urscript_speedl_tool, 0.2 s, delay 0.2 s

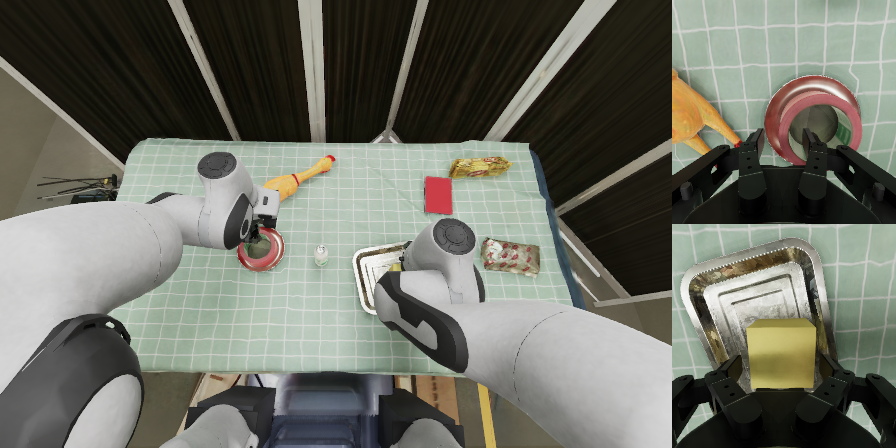R 193 781 165, -2 100 1, -6 1 -100, 85. L -210 788 301, 0 100 0, -5 0 -100, 44. Camera 853, 1 93 37, 100 -1 0

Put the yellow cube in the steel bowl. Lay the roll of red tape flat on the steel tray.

speedl(in_tool([0.002, 0.005, 0.031, 0.01, 0.00, -0.01]), a=5) # right
rq_move(0) # right
speedl(in_tool([-0.003, 0.005, 0.019, 0.00, 0.00, 0.00]), a=5) # left
rq_move(122) # left
